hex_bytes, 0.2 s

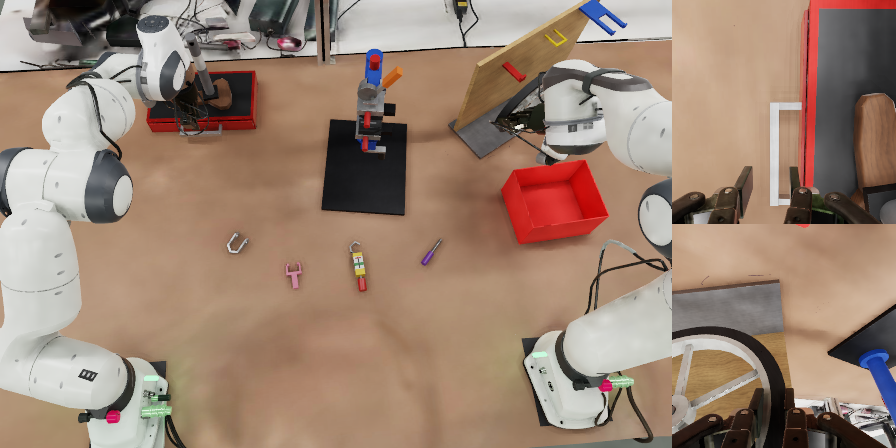R 429 1079 776, -44 73 52, -83 -10 -55, 22. L -402 1172 841, 0 100 0, -4 0 100, 34. Camera 1267, -1 91 41, 100 1 0

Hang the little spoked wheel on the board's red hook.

7298258A17BC862895FE98008008008008008009C3
